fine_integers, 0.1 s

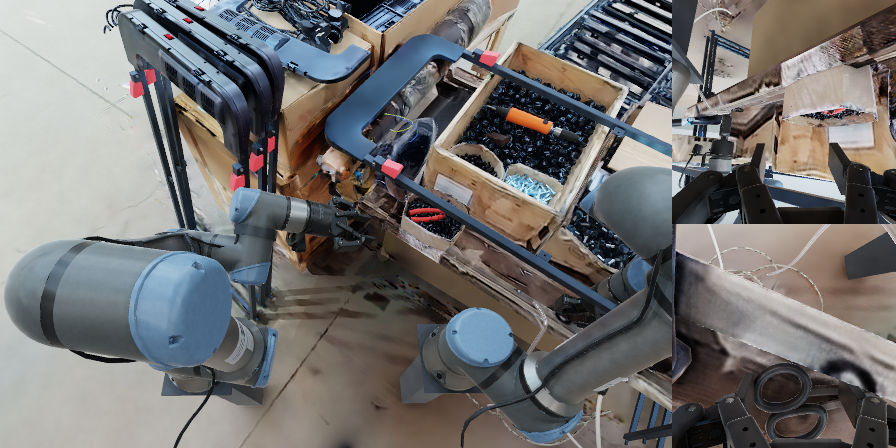R 94 -621 12, 0 0 -100, 26 97 0, 67. L 263 -100 178, 7 -87 -48, 99 11 -6, 53. Camera -190 -27 1016, 49 0 -87, -1 -100 -1
9384,-62122,1205,4044,31116,47,6748,26330,-10012,17766,14502,16778,-9249,5286

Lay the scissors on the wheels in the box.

9469,-62773,1417,2425,30907,-33,6765,26329,-10016,17766,14518,16763,-9241,5213
